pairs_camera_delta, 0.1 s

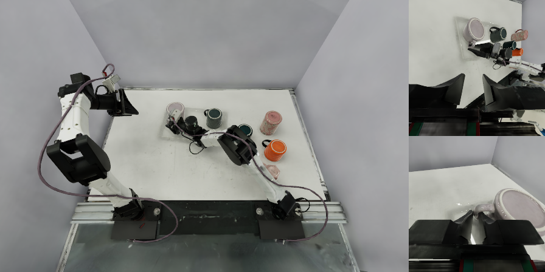R -200 -67 985, -88 -35 33, 46 -82 35, 12. L -319 -107 782, 58 -10 81, 81 -7 -59, 46. Camera 858, 0 -51 -86

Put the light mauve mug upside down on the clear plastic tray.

R: position x=+1 y=+5 z=+8 rotation rx=-0.4 ry=+0.1 rz=-0.1 grip=-12 | L: grip=+1
